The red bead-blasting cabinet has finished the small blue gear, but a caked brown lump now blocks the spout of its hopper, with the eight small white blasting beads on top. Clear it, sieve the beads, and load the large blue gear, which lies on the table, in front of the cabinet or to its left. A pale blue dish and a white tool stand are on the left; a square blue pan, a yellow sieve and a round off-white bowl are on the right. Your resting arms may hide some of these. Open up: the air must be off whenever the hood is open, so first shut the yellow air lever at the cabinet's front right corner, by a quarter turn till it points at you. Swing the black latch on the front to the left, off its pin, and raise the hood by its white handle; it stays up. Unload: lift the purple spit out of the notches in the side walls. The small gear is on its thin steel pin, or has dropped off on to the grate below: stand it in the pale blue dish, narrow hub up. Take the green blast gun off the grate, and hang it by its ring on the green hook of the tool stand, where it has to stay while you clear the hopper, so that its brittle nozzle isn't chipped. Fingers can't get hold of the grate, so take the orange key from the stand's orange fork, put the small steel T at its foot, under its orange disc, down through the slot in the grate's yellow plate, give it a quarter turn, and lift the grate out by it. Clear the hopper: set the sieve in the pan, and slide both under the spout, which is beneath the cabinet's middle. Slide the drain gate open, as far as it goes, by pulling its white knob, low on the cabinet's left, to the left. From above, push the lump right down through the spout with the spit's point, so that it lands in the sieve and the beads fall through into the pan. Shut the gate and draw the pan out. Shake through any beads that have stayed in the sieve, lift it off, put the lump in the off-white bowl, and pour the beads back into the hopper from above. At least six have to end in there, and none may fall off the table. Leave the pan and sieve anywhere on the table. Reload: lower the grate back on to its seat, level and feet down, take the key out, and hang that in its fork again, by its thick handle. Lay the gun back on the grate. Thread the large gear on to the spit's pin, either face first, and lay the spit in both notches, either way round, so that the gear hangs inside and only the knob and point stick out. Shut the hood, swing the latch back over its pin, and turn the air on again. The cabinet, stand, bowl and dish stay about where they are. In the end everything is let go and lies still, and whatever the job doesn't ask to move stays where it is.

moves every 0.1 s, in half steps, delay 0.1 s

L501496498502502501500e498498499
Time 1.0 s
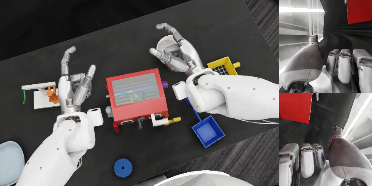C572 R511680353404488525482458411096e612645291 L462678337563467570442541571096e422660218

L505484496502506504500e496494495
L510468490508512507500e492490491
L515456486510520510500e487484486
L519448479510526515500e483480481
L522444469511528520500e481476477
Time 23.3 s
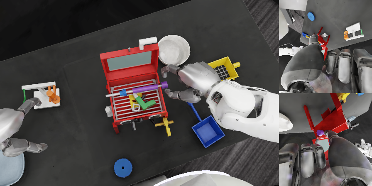C572 R520697328442580513510523403033e632654273 L433671287521598505474501596096e411636178

R489518503
R489518503
R494510499499500502473
R498502496499500502473
R500500500500500500492
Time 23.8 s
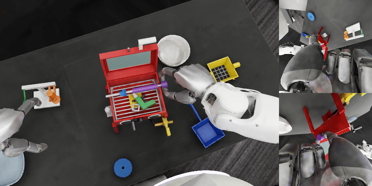C572 R518701328442580513510523403018e630656274 L433671287521598505474501596096e411636178

R500500500500500500492
R500500500500498500492
R500450500
R500402500
R501438503
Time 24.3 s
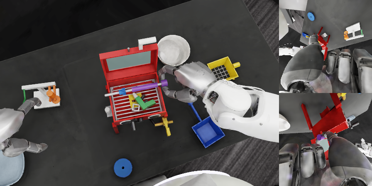C572 R518690328441580512511523403018e631654274 L433671287521598505474501596096e411636178

R502488501
hold
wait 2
R497500498e498500503
R484500491495498501490e492498509
R472496481491492504490e486494517
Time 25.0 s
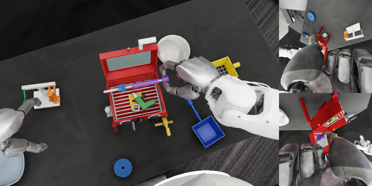C572 R517689327441580511511521403018e630651276 L433671287521598505474501596096e411636178

R459492474490488506490e482490524
R450490467487486506490e476484530
R445488459484484504490e471476534
R445486455483484502490e467470537
R449488452484484500490e465460537
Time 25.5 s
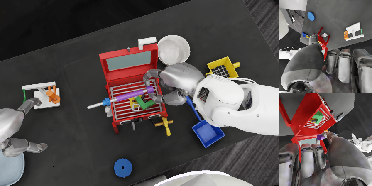C572 R504687317438578491523507403018e624645284 L433671287521598505474501596096e411636178

R454490455484484500490e465450537
R465490461484484495490e464444535
R475492467486486492490e464436530
R483494477487492490490e465430524
R494494490488496489490e467426518
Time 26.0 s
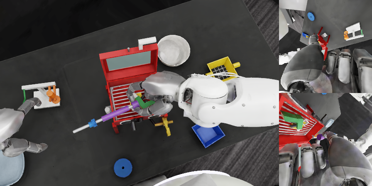C572 R496685306445578471535490407018e614630292 L433671287521598505474501596096e411636178

R504494500491500488490e471424511
R511492513495504488490e475426504
R518490522498506487490e479430497
R522488526500508488490e483436493
R522486529501508491490e487444490
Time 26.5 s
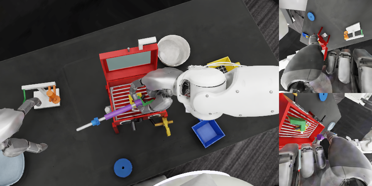C572 R500684310454583469529481406018e608612293 L433671287521598505474501596096e411636178

R519486527500508493490e490454490
R515488522500508496490e493466492
R508492514e497482494
R501496505e499494497
hold
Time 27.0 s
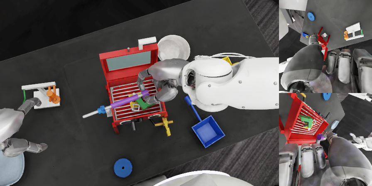C572 R503682315455585471524480405018e606603291 L433671287521598505474501596096e411636178

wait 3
L506502501499500497500e499500502
L523506509503502490500e500502504
L543512518508506482500e499506509
L561518522511506474500e498508511
L576518525513504466500e499510513
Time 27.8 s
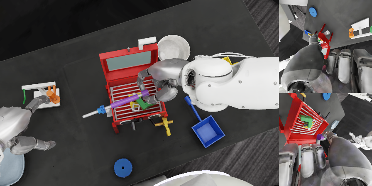C572 R503682315455585471524480405018e606603291 L442673290534594509477499597096e411638180

L579516527513502461500e500512516
L579516527513500457500e500514516
L576512525513494454500e500516516
L566510522512490456500e501518514
L551512520508486458500e502518513
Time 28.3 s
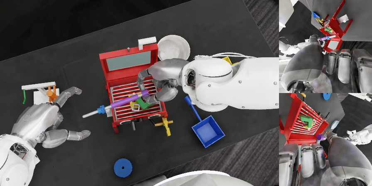C572 R503682315455585471524480405018e606603291 L463676297567570523471496596096e411641183

L538512517507484460500e502518513
L529514514506484466500e501516510
L519512511502486473500e502514508
L511510509500488479500e501512505
L507506504502492489500e501506503
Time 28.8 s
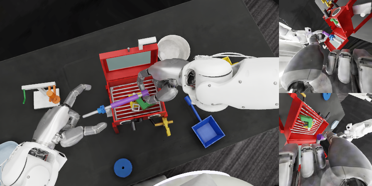C572 R503682315455585471524480405018e606603291 L469679301581547536458503590096e411645186

L504502500e500502500
hold
hold
hold
hold
L500502500500500500460
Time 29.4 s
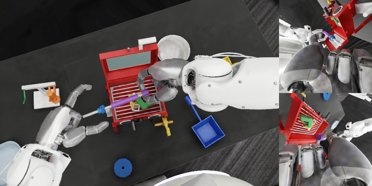C572 R503682315455585471524480405018e606603291 L470680301581546537457503590096e411646186

L499504502500500500460
L501504503501500498469
L502502501501500498483
L500502500500500500495
L500504500
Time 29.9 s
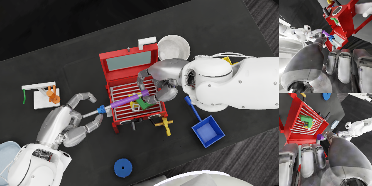C572 R503682315455585471524480405018e606603291 L470680302581545537457503590036e411646187

L503506502
L507506504
L508506502
L505508503
L503508502
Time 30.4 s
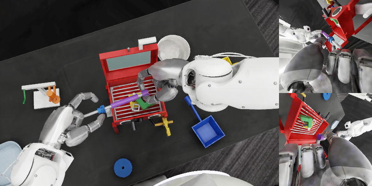C572 R503682315455585471524480405018e606603291 L471682302581545537457503590036e411647188

L503506502
L503504502
L504504500
L504506500
L505506503
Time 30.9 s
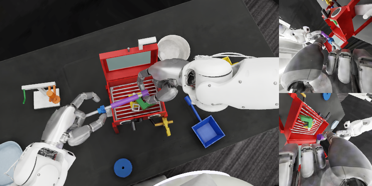C572 R503682315455585471524480405018e606603291 L472683303581545538457503590036e411647189

L505506503
L503506502
L503506502
L506506501
L506504501
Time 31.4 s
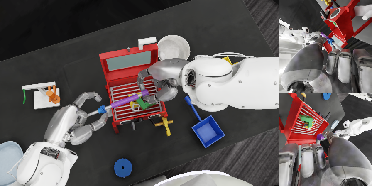C572 R503682315455585471524480405018e606603291 L473685304581546538456503590036e412648190

L506502501500502500471
L505500499500502500471
L504500498501502498494
L503500499501502498495
L503498499500502500495
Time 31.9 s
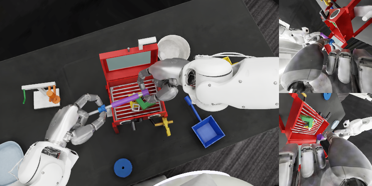C572 R504682315455585471523480405018e607603291 L473685304581545538456503590016e412648190

L503498499
hold
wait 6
R511500502 L491500495
R522498506 L481500489
R515500506 L485500494
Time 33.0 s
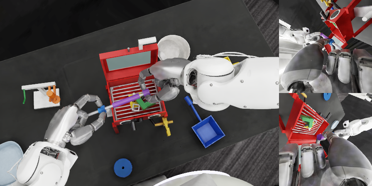C572 R506681315455585471524480405018e608603291 L472685303581545537457503590016e412648189

R515500506 L484500495
R521500508 L481502493
R518500506 L483500493
R516500505 L485500494
R517500507e507492492 L483500493
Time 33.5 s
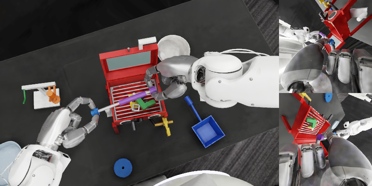C572 R510681317455585471524480405018e612603289 L468685301581545537457503590016e411647186

R517500507e506492494 L483500493
R511500504 L489500496
R526482508 L475484490
R542462515 L458466485
R527474513 L471478490
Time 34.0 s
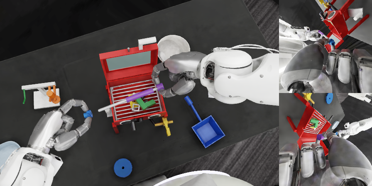C572 R516677319455585471524480405018e615602286 L461682299581545537457504590016e411645183

R508496502 L492496498
R501502498 L501500498
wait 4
L496504500499500502490e500500500
L485516498501500510490e499500497
L468532495501500522490e501502494
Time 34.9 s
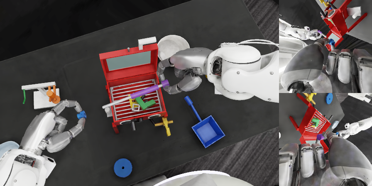C572 R517676320455585471524480405018e618601285 L459683298580548537457502590016e411644181

L454544492501500531490e501502491
L440558488500500537490e502500489
L427566483497502542490e502500489
L416572477494504547490e501500487
L406576471492502551490e502500485
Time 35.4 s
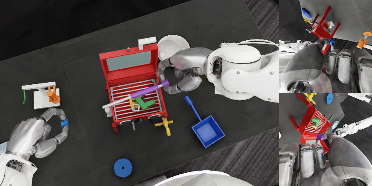C572 R517676320455585471524480405018e618601285 L440699294556575534461487591016e412645178

L398574464491502552490e502500485
L395572458488504553490e502500485
L397566455485504549490e503498488
L400556454484504544490e502498489
L409546454484504539490e502498489
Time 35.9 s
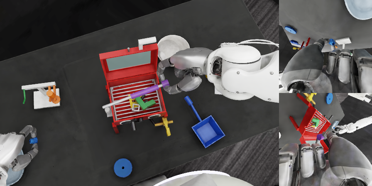C572 R517676320455585471524480405018e618601285 L412718283515596522472482594015e412644174

L424536459487502531490e502498489
L445524468491502523490e502498492
L469512482495500513490e500498496
L490504494e501500498
hold
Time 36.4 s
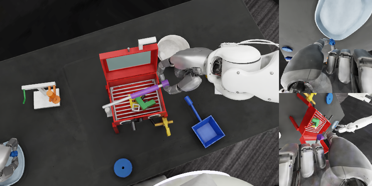C572 R517676320455585471524480405018e618601285 L399724276497599515476485596015e412644173

hold
hold
hold
L495506497498500508490e500500500
L482524483491502523490e500498500
L471536470488504537490e500496500
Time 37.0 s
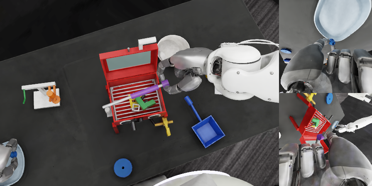C572 R517676320455585471524480405018e618601285 L397726274489599512478486597015e412644172

L463534467488504549490e498494499
L465524473492506551490e500496500
L471510483497508542490e500496500
L483504490499506525490e500496500
L494500499501502510490e500498500
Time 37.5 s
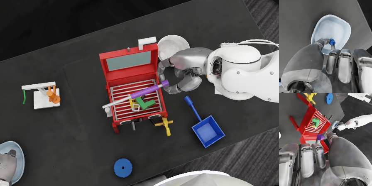C572 R517676320455585471524480405018e618601285 L389732267452588507489486598015e412643172

hold
hold
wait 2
L502508501
L500516500
L500520500
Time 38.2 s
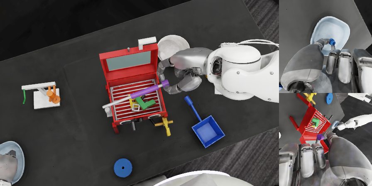C572 R517676320455585471524480405018e618601285 L389734268451587507489485598015e412643173

L502520501
L502512501500500500521
L500504500500500500521
L500500500500500500513
hold
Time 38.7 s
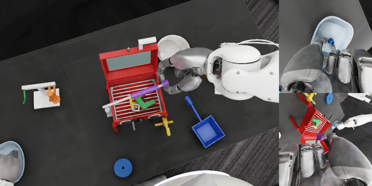C572 R517676320455585471524480405018e618601285 L389736268451587507489485598031e412644174

hold
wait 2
L507476495
L515452490
L512450475
L508456463
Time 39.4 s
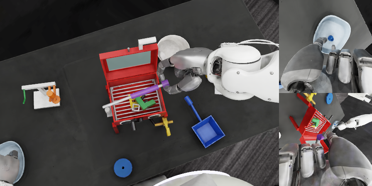C572 R517676320455585471524480405018e618601285 L392729265451587508489485598031e413642170

L502478476
L499496495
hold
hold
R514466520503508499490
R525434540504516500490
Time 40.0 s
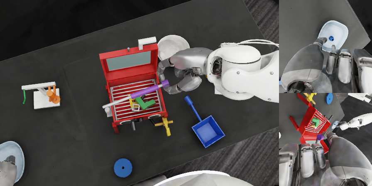C572 R518674321455585473521481404018e620601283 L392726262451587507489485598031e414640165

R527424545506518501490
R528424544504518500490
R528424544504518500490
R528424544506518501490
R528424544506518501490e505470475
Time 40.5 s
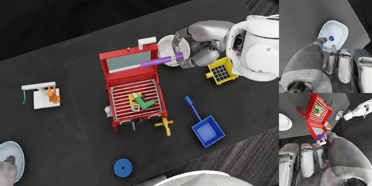C572 R526653333451586485504485401018e625597277 L392726262451587507489485598031e414640165

R528424544504518500490e498464476
R516456525503510499490
R503490506
hold
hold
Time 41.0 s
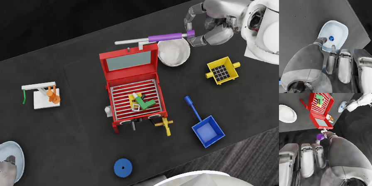C572 R530643339450586491496487401018e626593274 L392726262451587507489485598031e414640165

R500504504499502502490e501502503
R502516520497506505490e498508508
R508534539497510510490e494516518
R514552556495516513490e490524525
R524568571492522514490e488532530
R536588581494524515490e487542534
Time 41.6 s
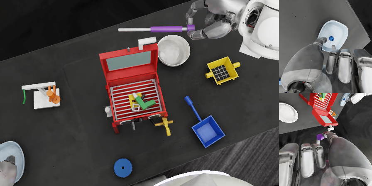C572 R533655352441581494485482403018e624599279 L392726262451587507489485598031e414640165

R551606587497528512490e487550534
R570624587498532508490e488556532
R587636578501532505490e490562529
R604644567504532500490e493568524
R619646554505532496490e493570519
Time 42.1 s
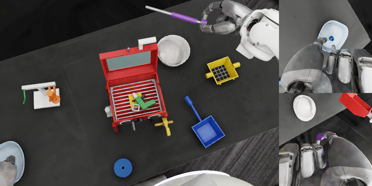C572 R554689374437576513459481411018e621614286 L392726262451587507489485598031e414640165

R627644536508528491490e497570512
R632634519511524485490e499568506
R631622504512520484490e502564501
R622606492510516483490e502560497
R607586486510512483490e504550493
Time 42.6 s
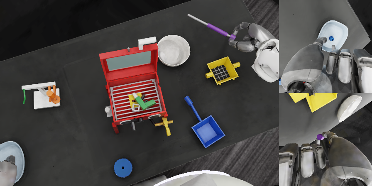C572 R590723379452581533438496421018e621631288 L392726262451587507489485598031e414640165

R589566482509508484490e504542493
R565546484504506489490e504528493
R537524491502504492490e502516497
R511508497e501506498
hold
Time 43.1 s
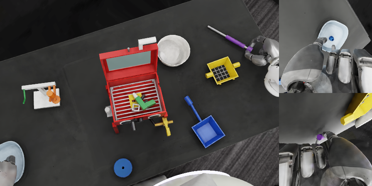C572 R604734376462584539435505425018e622639287 L392726262451587507489485598031e414640165

hold
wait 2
R502504501502500501490
R502510501502500504490
R499512502
R499514502501502503490
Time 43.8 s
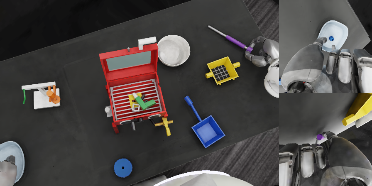C572 R605735376461583541434506425018e621640287 L392726262451587507489485598031e414640165

R498508499501502503517
R498502499500500500517
R498500499500500500510
hold
hold
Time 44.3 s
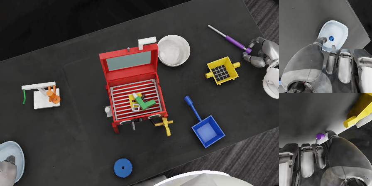C572 R604737376460582541434505425030e622640286 L392726262451587507489485598031e414640165

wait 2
R506454494
R514408487
R514438496
R504486500
hold
